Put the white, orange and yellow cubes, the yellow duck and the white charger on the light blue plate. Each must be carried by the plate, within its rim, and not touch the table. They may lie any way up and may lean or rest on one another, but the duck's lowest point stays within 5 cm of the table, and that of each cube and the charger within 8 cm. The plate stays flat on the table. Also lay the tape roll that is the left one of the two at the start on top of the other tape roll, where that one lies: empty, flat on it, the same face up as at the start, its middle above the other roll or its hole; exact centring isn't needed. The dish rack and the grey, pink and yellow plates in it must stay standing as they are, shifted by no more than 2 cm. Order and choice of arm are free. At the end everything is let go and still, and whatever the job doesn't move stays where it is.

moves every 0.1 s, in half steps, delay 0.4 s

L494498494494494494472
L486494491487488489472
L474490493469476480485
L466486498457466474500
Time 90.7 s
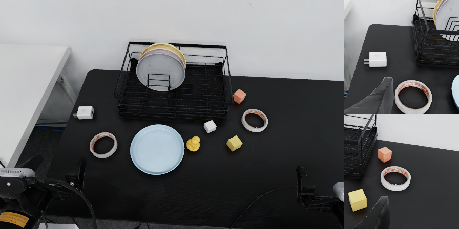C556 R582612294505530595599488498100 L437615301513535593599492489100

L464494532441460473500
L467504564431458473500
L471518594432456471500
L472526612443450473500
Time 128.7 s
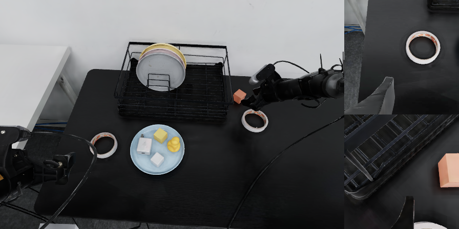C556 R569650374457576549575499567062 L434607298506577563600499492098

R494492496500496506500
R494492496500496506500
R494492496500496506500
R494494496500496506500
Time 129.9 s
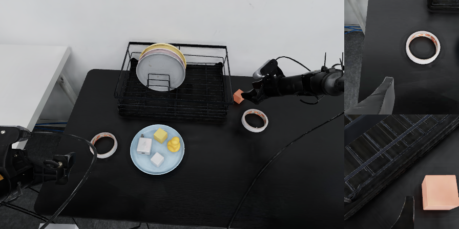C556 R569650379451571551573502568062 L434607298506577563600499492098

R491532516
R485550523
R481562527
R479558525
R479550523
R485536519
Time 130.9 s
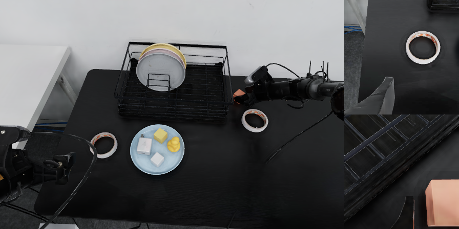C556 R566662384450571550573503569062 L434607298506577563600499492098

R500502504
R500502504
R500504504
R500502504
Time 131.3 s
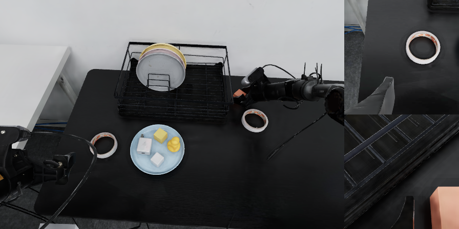C556 R565664385449570550572503569062 L434607298506577563600499492098

hold
hold
hold
hold
hold
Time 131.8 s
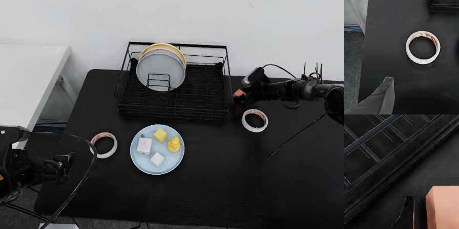C556 R565664386451571551573502568062 L434607298506577563600499492098

hold
R500500498500498500460
R500500500500498500460
R500500498500498500460
R500500498500498500468
R500502496500498500469
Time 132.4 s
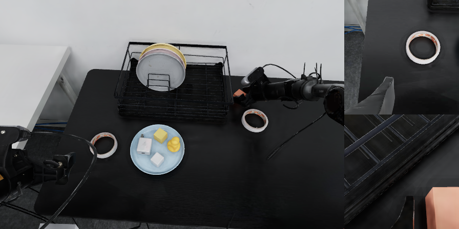C556 R565664386451571551573502568048 L434607298506577563600499492098

R498502498500498500470
R498500496500498500470
R498484496
R498468496
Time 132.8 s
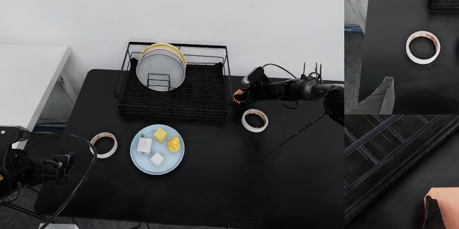C556 R565664386451571551573502568031 L434607298506577563600499492098

R495446472498492500490
R493426450498488498490
R487430409492478496490
R488440376490474497490
R481458355486470495490
R474470347486468495490
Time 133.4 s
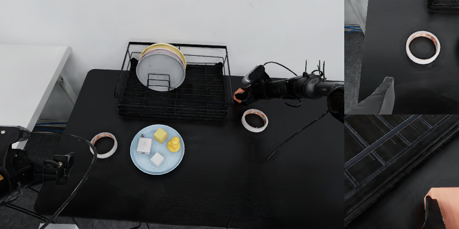C556 R564658382450572549570501571031 L434607298506577563600499492098

R455476354488468495490
R437478361490466497490
R404478387494464498490
R379480408496460500490
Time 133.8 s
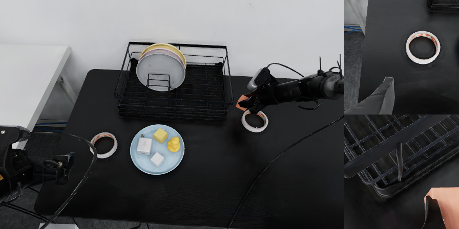C556 R561650361445576535559505581031 L434607298506577563600499492098

R360482433498462500490
R353484449500464502490
R350490464500468504490
R349492478502470506490
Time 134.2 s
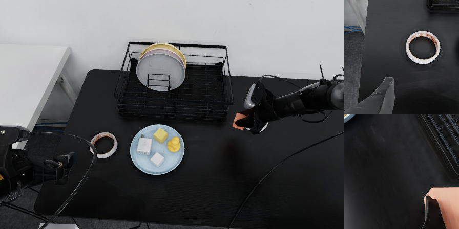C556 R548646342441578521542508590031 L434607298506577563600499492098

R349498486502472508490
R347502486502474508490
R349504488502476508490
R349502488503476510490
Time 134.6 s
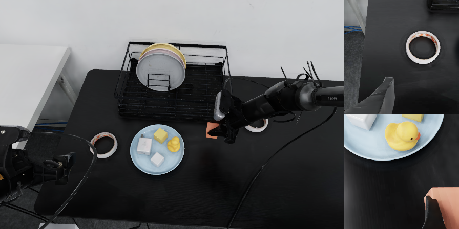C556 R523644334437577507520507598031 L434607298506577563600499492098

R365502489503480510490
R379502488503482510490
R403502489500486508490
R419502490500488506490
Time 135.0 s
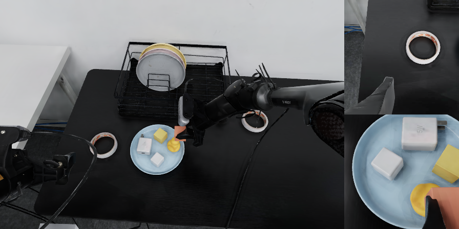C556 R498646332434575499503504600031 L434607298506577563600499492098

R446500493500492504490
R462500494500494504490
R480500495
R490500499
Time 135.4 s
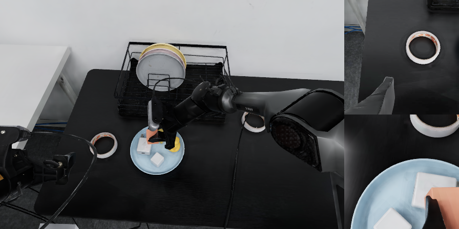C556 R480647330431572493492502600031 L434607298506577563600499492098

hold
hold
R498496500
R498496500
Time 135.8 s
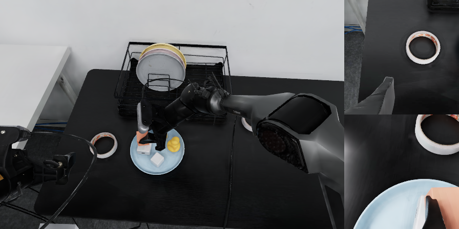C556 R475647329430571491489501599031 L434607298506577563600499492098

hold
R500512504
R502526506
R502538504
R502544506
R502536508
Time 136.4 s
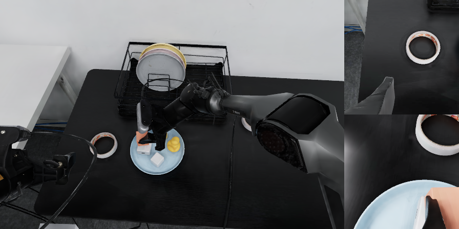C556 R475647329430571491489501599031 L434607298506577563600499492098

R503526512
R503514514504504500524
R503506514504504500524
R503502514504504500519
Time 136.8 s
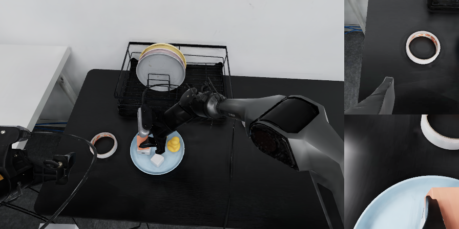C556 R475654328430571489488504599031 L434607298506577563600499492098

R503500514
R505502512
R505502512
R502500506
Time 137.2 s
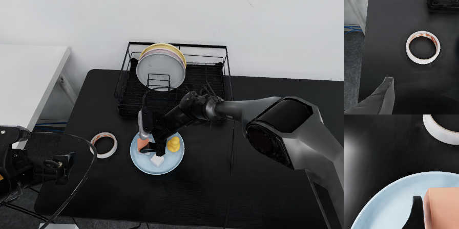C556 R475655328430571489488504599053 L434607298506577563600499492098

hold
hold
hold
hold
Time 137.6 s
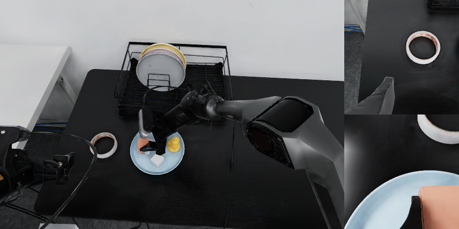C556 R475656329430571491489502599053 L434607298506577563600499492098

R506482496
R510464492
R505436490498510494500
R499414490497520486500
R458432496497544478489
R424460500497560474489
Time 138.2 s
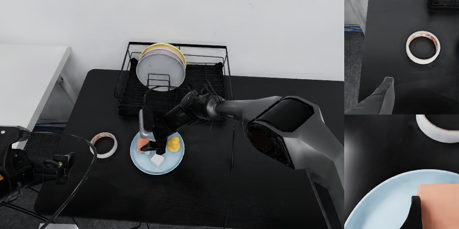C556 R476654329430571491490502599053 L434607298506577563600499492098

R428484502499550482494
R420500508502552492500
R415520514504556498500
R413526518502556504500
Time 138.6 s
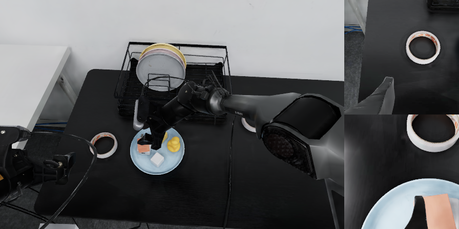C556 R471644329437577502509505599043 L434607298506577563600499492098

R417524512506548508500
R438516507506534510500
R454506508505526510500
R472498507504512508500
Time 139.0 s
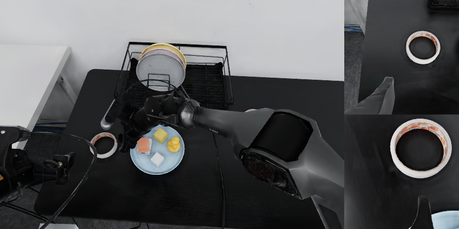C556 R458646330445581521538502592043 L434607298506577563600499492098

R484492509504506506500
R490490508
R492490506
R492492506
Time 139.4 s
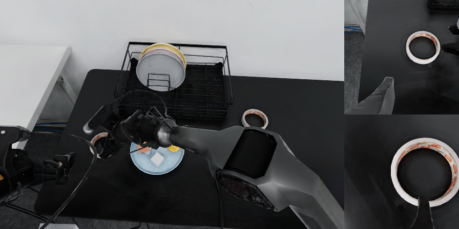C556 R450650329447579530552503585043 L434607298506577563600499492098

R492492504
R494494504
R496496502
hold
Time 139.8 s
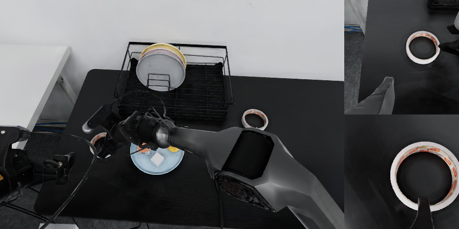C556 R449650330446578531553503585043 L434607298506577563600499492098

hold
hold
hold
R497512512
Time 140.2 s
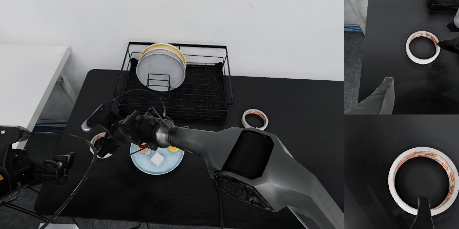C556 R449649331446577532553502585043 L434607298506577563600499492098

R495524524
R490544541500500498500
R493560552
R492568548
R494570536496500496500
R491560520496500496500
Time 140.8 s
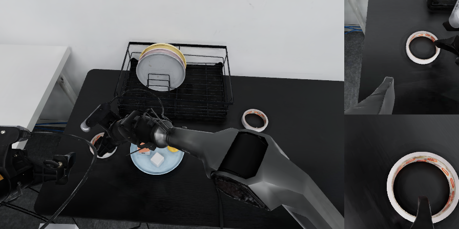C556 R446651334444576533552501585043 L434607298506577563600499492098

R489550511
R492536504
R496526500
R500516498
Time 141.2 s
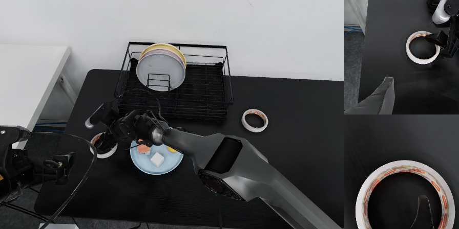C556 R444662341445576534553501585043 L434607298506577563600499492098

R502508496
R504504496
R504502496
R504502496
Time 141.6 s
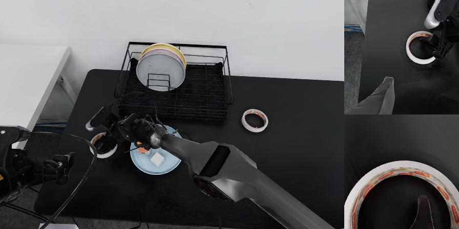C556 R442667342445576534553501585043 L434607298506577563600499492098

R504502496
R504504496
R504504498
hold
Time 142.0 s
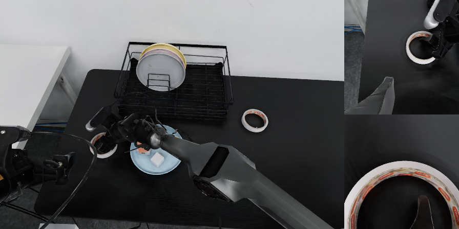C556 R442667342445577533553501585043 L434607298506577563600499492098

hold
R502502500498500500460
R502502500498500500460
R502502500498500500473
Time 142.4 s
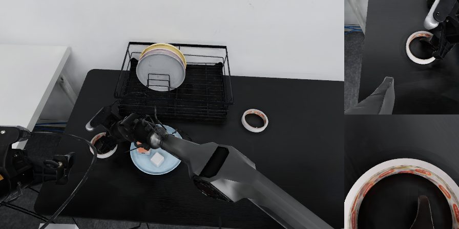C556 R443667342446577533552501585043 L434607298506577563600499492098

R502500500500500500491
R500500500500500500491
R500500500500500500492
R500482500
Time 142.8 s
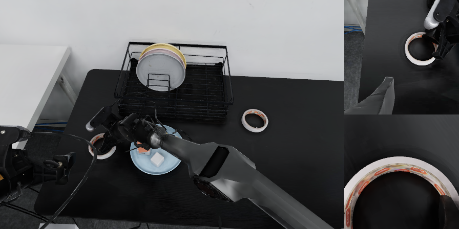C556 R443667342446578532553502585010 L434607298506577563600499492098

R500464500
R522434501498506498492
R542406504496512498492
R581394508494522498492
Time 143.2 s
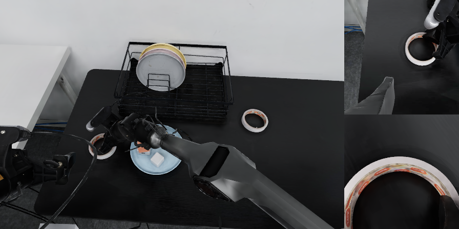C556 R443667342446578532553502585010 L434607298506577563600499492098

R611392512494528498492
R637414515498530498492
R649434512500530500492
R655460510502530500492
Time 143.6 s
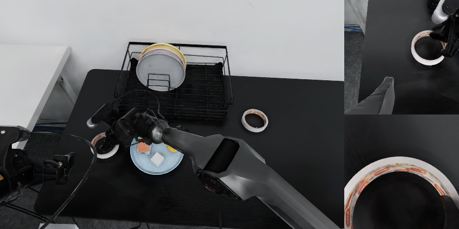C556 R450658340451582530557504582009 L434607298506577563600499492098

R657476508502530502492
R657486506504528502492
R657492506504528504492
R655494506506526504492
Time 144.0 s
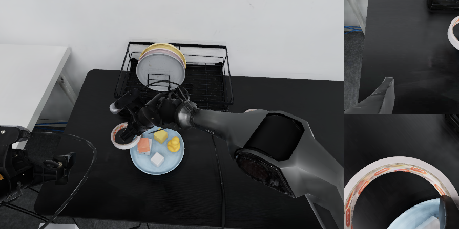C556 R475647340460585535570504571009 L434607298506577563600499492098

R654496504508526504492
R654496504508526504492
R654498504508528504492
R654500504510528501492
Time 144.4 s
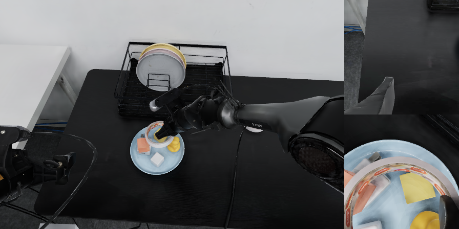C556 R503647340467586540581504558009 L434607298506577563600499492098

R654500504510526501492
R655500506512526499492
R653500510512528499492
R649500520514530501492
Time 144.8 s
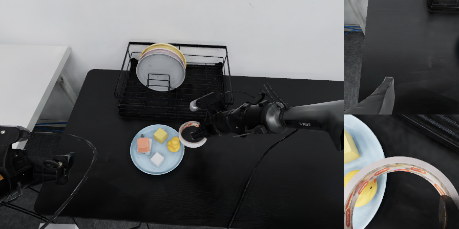C556 R530649339475585546590503542009 L434607298506577563600499492098

R648498531514532501492
R630498539514528503492
R616498544514526503492
R590502541512522503492
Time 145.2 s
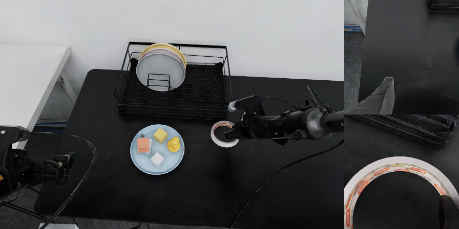C556 R557650340485584553597501526009 L434607298506577563600499492098

R574500542512518503492
R550496538510512503492
R536496530508508502492
R515496521506504502492
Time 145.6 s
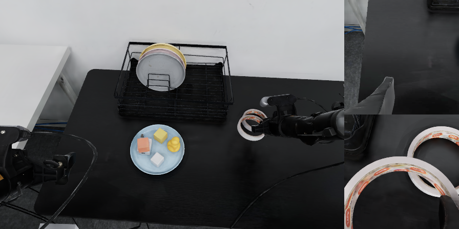C556 R579651345495580559600500509009 L434607298506577563600499492098

R505496516506500502492
R499496512506500502492
R499494512
R497496510
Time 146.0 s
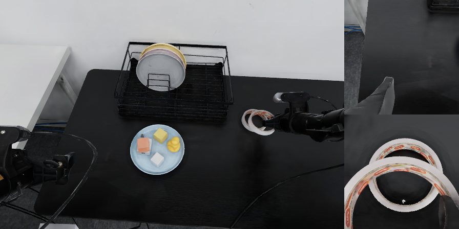C556 R586651348498579561600501502009 L434607298506577563600499492098

R497496510
R498496508
R498496506
R498498504
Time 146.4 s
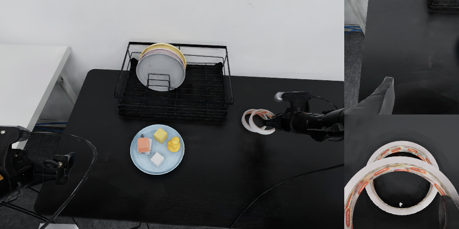C556 R586651349498578562600501502009 L434607298506577563600499492098

hold
hold
hold
R501502514
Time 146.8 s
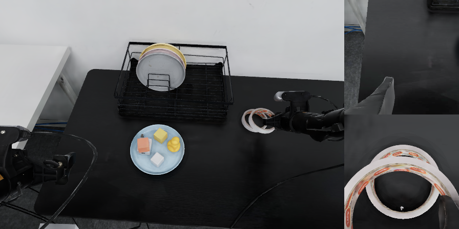C556 R586651350498577563600501502009 L434607298506577563600499492098

R501506526
R500512538
R500520542
R500532536
R500542530
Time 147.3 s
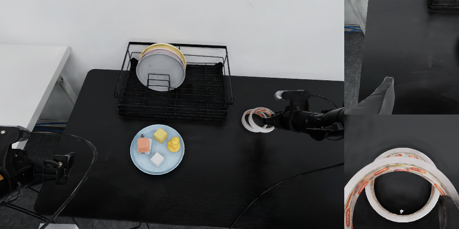C556 R586651352498577564600501502009 L434607298506577563600499492098

R499544514
R498542504
R498530498
R498520500
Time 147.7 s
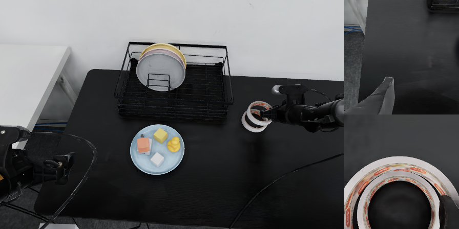C556 R587655360498576565600502501009 L434607298506577563600499492098

R498508502502498498527
R498502502502498498527
R498500502500498500519
hold
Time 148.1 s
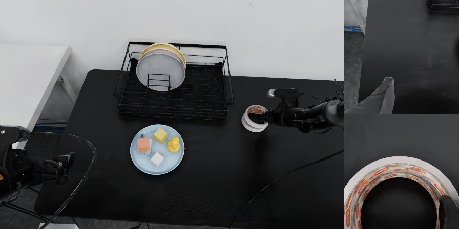C556 R587661360498578563600502501009 L434607298506577563600499492098

R496502498
R496504496
R498504496
R498504496
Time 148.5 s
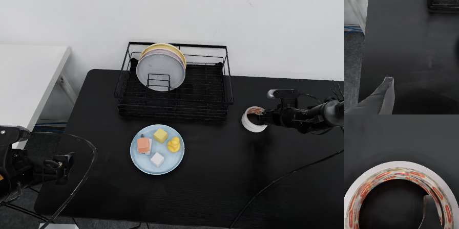C556 R587661361498577564600502501034 L434607298506577563600499492098

R500502496
R500502496
hold
hold
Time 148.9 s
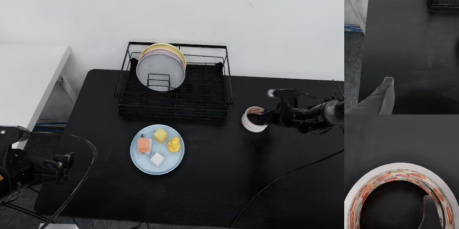C556 R587661361498577564600502502034 L434607298506577563600499492098

hold
R500484494
R500466492
R499432476
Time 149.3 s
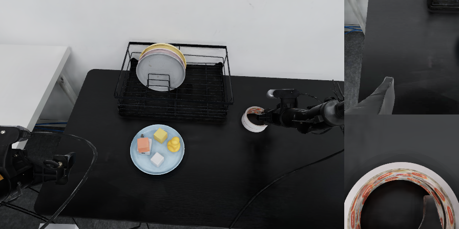C556 R587661361497577564600502502034 L434607298506577563600499492098

R500406464
R497402434502500500540
R495410408500500500540
R495432404498500498540
R497450410498502500531
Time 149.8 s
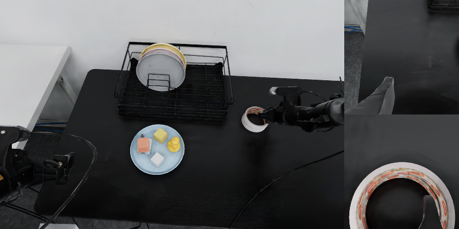C556 R586653358497577563600502502034 L434607298506577563600499492098

R501466436500502498518
R502476454500502500506
R505486476
R505492488
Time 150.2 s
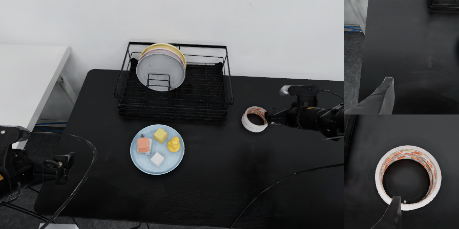C556 R585639344497577563600502503093 L434607298506577563600499492098

R506496494
R506498496
R506498496
R504498498
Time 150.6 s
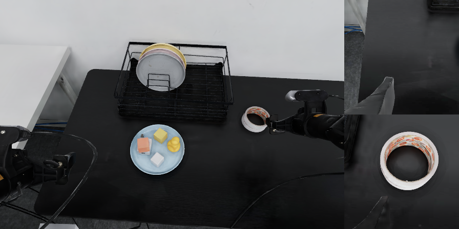C556 R584637338497577563600502503099 L434607298506577563600499492098

hold
hold
hold
hold
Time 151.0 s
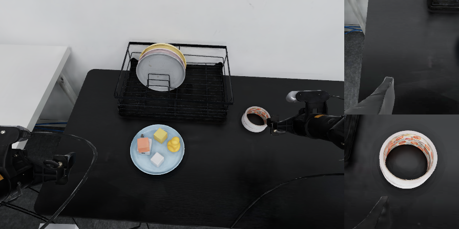C556 R585636338497577563600502502099 L434607298506577563600499492098

hold
hold
hold
hold
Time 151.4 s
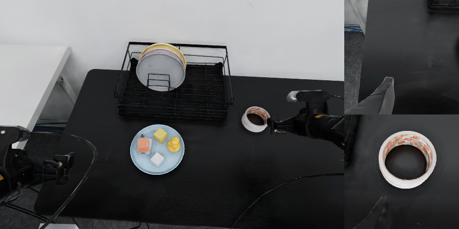C556 R585636338497577563600502502099 L434607298506577563600499492098

hold
hold
hold
hold
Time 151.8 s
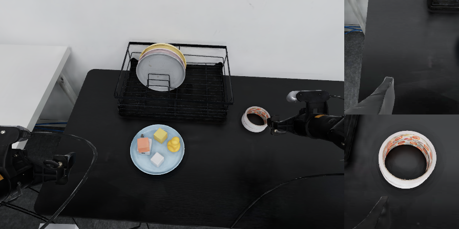C556 R585636338497577563600502502099 L434607298506577563600499492098

hold
hold
